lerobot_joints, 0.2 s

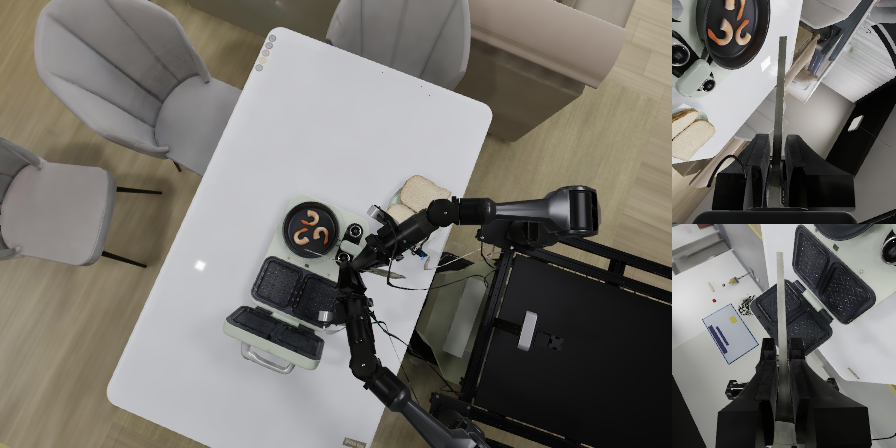R joints 23 97 -77 76 34 30, 418 -4 274, 50 78 -37, -57 -2 -82, 9. L joints -16 103 -78 -86 38 -19, 438 12 260, 50 -80 -34, 57 1 82, 13. Camera 465 22 1137, 5 -11 -99, -92 -39 0
{"right_j1.pos": 22.7, "right_j2.pos": 96.9, "right_j3.pos": -77.1, "right_j4.pos": 76.4, "right_j5.pos": 34.1, "right_j6.pos": 29.5, "right_grip.pos": 11, "left_j1.pos": -15.7, "left_j2.pos": 102.6, "left_j3.pos": -77.6, "left_j4.pos": -86.2, "left_j5.pos": 37.8, "left_j6.pos": -19.2, "left_grip.pos": 15}

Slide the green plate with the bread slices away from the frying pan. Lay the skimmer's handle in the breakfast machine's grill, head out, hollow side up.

{"right_j1.pos": 22.7, "right_j2.pos": 96.9, "right_j3.pos": -77.1, "right_j4.pos": 76.8, "right_j5.pos": 34.4, "right_j6.pos": 29.4, "right_grip.pos": 0, "left_j1.pos": -15.5, "left_j2.pos": 102.7, "left_j3.pos": -77.4, "left_j4.pos": -86.5, "left_j5.pos": 37.8, "left_j6.pos": -18.8, "left_grip.pos": 36}
